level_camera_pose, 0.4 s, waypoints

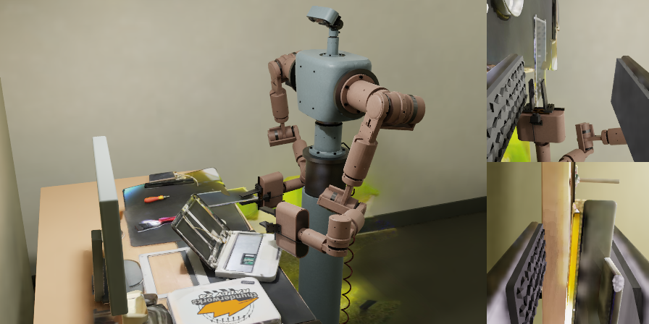R -1 871 1952, -83 1 -56, 0 -100 -1, 25. L 67 750 1545, -58 8 81, -2 -100 8, 43. Camera 873, 0 34 94, 100 0 0
R500718738417501444500400499025 L517687636442508581498400508043

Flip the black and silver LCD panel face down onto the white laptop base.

R499718737417501444500400499025 L518688637441506581498400505042
